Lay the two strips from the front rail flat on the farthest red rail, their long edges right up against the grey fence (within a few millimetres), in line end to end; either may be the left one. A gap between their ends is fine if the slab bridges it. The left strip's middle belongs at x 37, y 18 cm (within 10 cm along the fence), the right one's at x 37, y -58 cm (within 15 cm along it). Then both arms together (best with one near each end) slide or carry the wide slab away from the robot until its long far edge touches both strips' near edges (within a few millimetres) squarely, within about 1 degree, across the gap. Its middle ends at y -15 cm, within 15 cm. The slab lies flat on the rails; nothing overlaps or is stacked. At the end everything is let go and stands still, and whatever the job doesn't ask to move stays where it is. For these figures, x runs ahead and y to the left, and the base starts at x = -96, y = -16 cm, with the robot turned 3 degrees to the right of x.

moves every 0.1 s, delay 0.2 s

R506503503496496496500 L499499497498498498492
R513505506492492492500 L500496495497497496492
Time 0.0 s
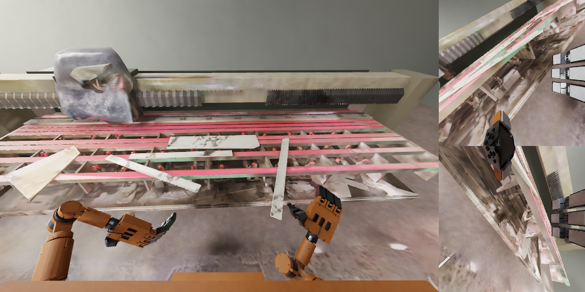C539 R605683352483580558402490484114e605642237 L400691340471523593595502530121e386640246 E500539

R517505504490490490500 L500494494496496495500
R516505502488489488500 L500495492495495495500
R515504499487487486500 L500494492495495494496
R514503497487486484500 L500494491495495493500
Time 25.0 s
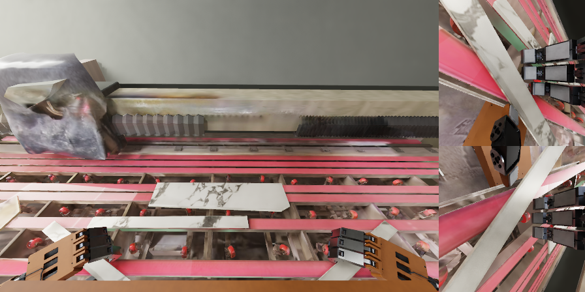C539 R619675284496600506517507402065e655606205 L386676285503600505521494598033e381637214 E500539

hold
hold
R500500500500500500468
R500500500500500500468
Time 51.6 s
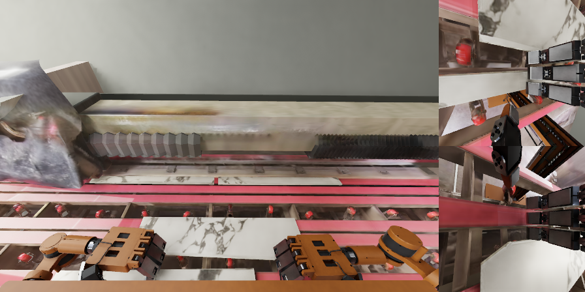C540 R572671261508592461565466432047e661616217 L429671267488593464573533560047e370636217 E500539

R500502505 L501502507503499500500
R500502506502500500500 L500502508503499500500
R500502507 L500502507
R500502506503500500500 L500502507503499500500
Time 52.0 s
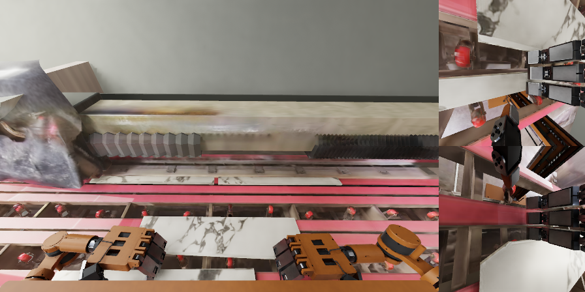C540 R572671262508592461565466432047e661616218 L429671268488593465573532560047e370637218 E500539

R500502506503500500500 L500502507
R500502506 L500502507
R500501507502500500500 L500502507
R501501506 L500502507503500500500
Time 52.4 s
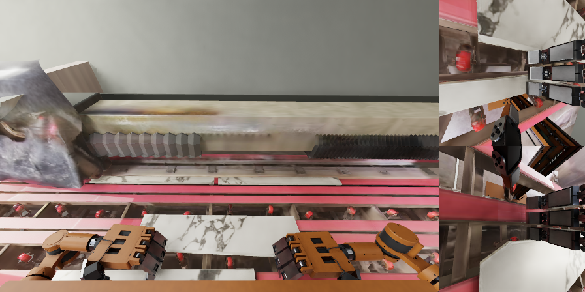C540 R572671264508593463565467432047e660617219 L429672270488594467573531561047e370637220 E500539

R500502506502500500500 L500502507503500500500
R500502506503501500500 L500502507
R500502506 L500502507502499500500
R500502506 L500502507
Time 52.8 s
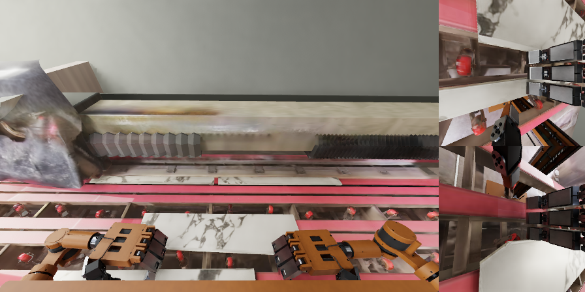C540 R572672266508593464566468431047e660618221 L429672272488594468573530561047e370637221 E500539

R500500500500500500500 L500500500500500500500
R500500500 L500500500500500500500
R500500497 L502502504503498500500
R500500496 L501500498
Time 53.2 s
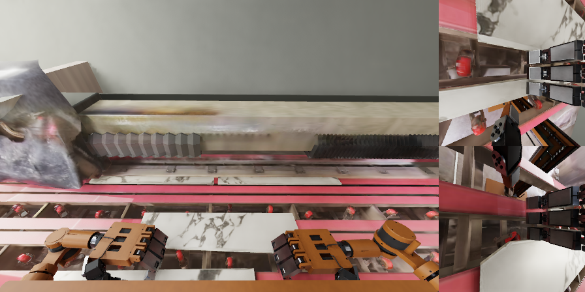C540 R572672267507593465565469431047e660618221 L429671272489594468573530561047e371637221 E500539

R500500501 L500501501
L500501502
R500500502 L500501503
R500501503 L500501504
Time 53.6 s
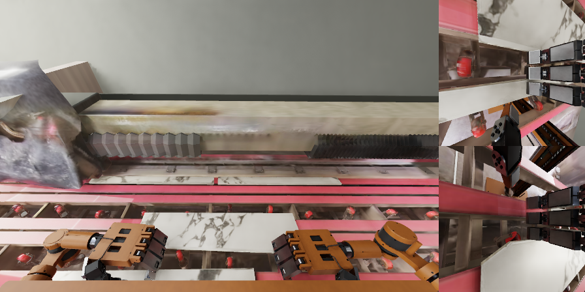C540 R572672267508594466565470430047e660618220 L429672272488594469572529562047e371637221 E500539

R500501503501500500500 L500501504501500500500
R500501504 L500501504
R500501504 L500502505502500500500
R500501504502500500500 L500502506
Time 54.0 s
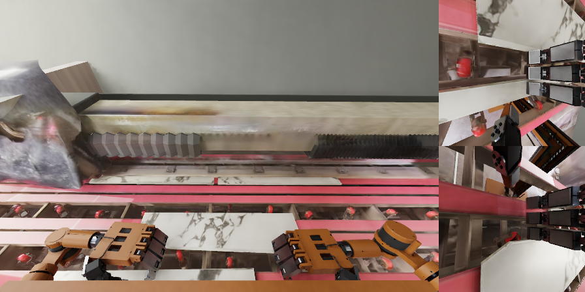C540 R572672267508593465565469431047e660618221 L429672272488594468573530562047e371637221 E500539

R500502505 L500502506
R500502505 L501502506503499500500
R501501505 L501502506503499500500
R500501505502500500500 L500502506
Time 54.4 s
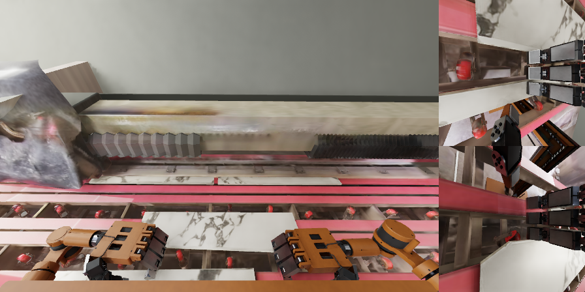C540 R572672268508594466565469431047e659618222 L429672273488594469573529561047e371637223 E500539

R500501505 L500501506
R500502505502501500500 L500502506
R500502505 L500502506502499500500
R500501505 L500502506503499500500
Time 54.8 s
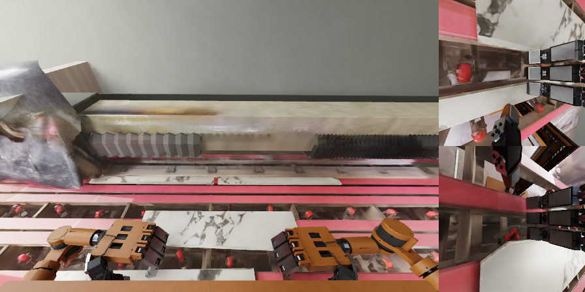C540 R572672269508594467566470431047e659619222 L429672275488595470573529562047e371637223 E500539

R501502505502500499500 L500502507503499501500
R501502505 L500502507
R500501505 L500502507503499500500
R500501505502501500500 L500502508503499500500
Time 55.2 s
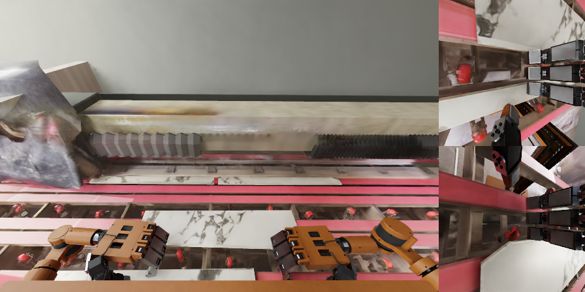C540 R572673270508594468565471430047e659619223 L429672275488595470573529562047e371638224 E500539

R500502505 L500502509503499500500
R500502505502500500500 L501503509504499500500
R500500500500500500500 L500500500500500500500
L500500500500500500500 B500500500
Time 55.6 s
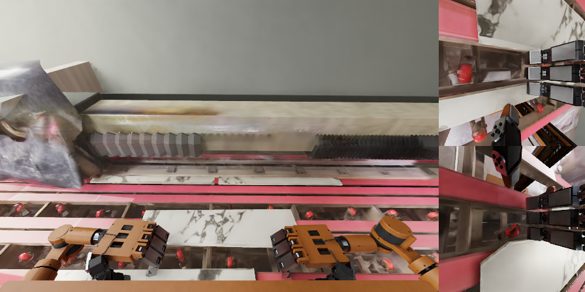C540 R572673271508595468565471430047e659619223 L429672275488595470573529562047e371638224 E500539

L501501503503499500500
L500500498
hold
R500500502 L500500501
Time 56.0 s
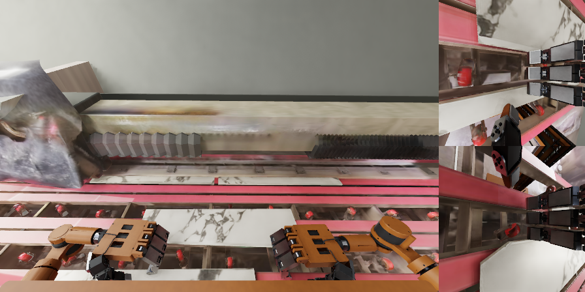C540 R572673272508595469565471429047e658620224 L429673276488595472573527563047e371638224 E500539

R500501502 L501500502
R500501502 L500501502
R500501503502500500500 L500501503501499500500
R500501503 L500501504
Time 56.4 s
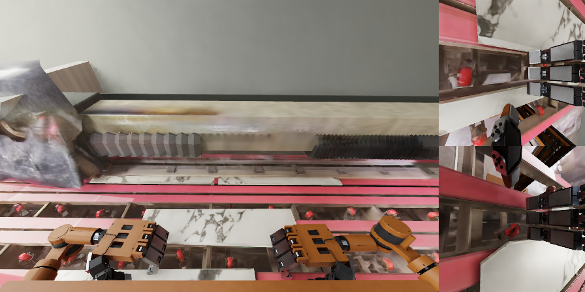C540 R572673272508595468565471430047e658620224 L429673276488595473573527563047e371638224 E500539

R500501503 L500501504
R500501504 L500501504
R500501504 L500501505
R500502503 L500502506502500500500
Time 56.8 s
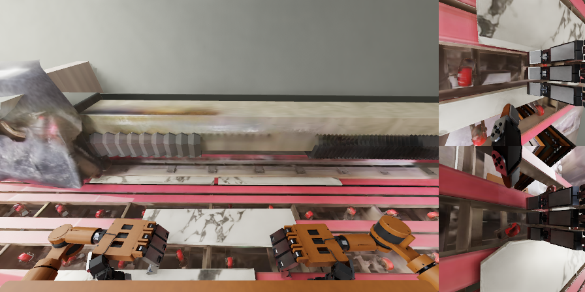C540 R572673272508595469565471430047e658620224 L429673277488595472573527563047e371638225 E500539

R500502504502500500500 L500502506
R500501504 L500501506503499500500
R501501504 L500502507503499500500
R501501504 L501502507503499500500
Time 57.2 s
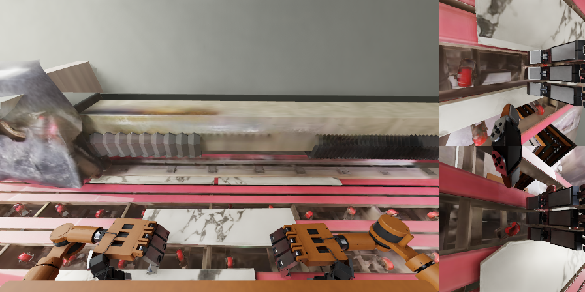C540 R572673273508595469565472430047e658620225 L429673277488595471573528562047e372638226 E500539

R500502504502500500500 L501502508503499500500
R500502504 L500502509503499500500
R500501504 L500502509504499500500
R500501504 L500502509504499500500
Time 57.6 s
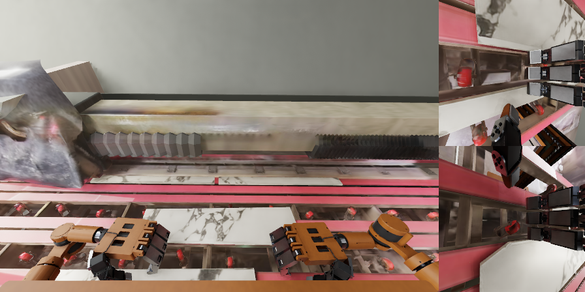C540 R572673274508595470565472430047e658620225 L429673277488595471574528562047e372638226 E500539

R500502504502500500500 L500502510504499500500
R500502504 L500503510504498500500
R500501504 L501504512506498500500
R500501504 L501504512507499500500
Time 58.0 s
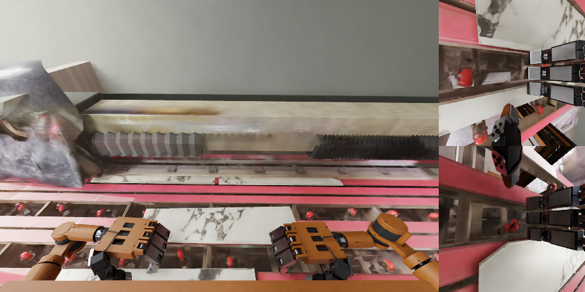C540 R572674275508595471566473429047e657621226 L429673277488595470574529561047e372638227 E500539

R500501504502501500500 L500504513507499500500
R500501503 L500505515508498500500
R501501504 L501506516510498500500
R501501504 L501507516510499500500
